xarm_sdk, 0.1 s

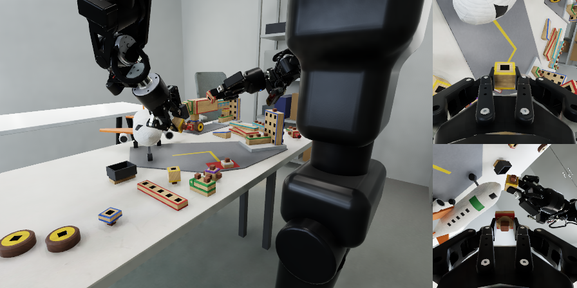R 362 10 222, 53 80 -29, -59 59 55, 31. L 392 143 148, 17 -67 -72, 13 -71 69, 32. Camera -131 587 296, 62 -73 -29, -77 -64 0
right.set_servo_cartesian([362.3, 10.0, 221.6, 117.8, 51.4, 168.7])
right.set_gripper_position(295)
left.set_servo_cartesian([392.3, 143.1, 148.4, 136.0, -2.1, 12.0])
left.set_gripper_position(308)

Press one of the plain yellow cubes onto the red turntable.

right.set_servo_cartesian([362.2, 10.1, 221.6, 117.7, 51.3, 168.6])
right.set_gripper_position(0)
left.set_servo_cartesian([388.9, 127.8, 156.8, 131.3, 4.1, 17.5])
left.set_gripper_position(0)
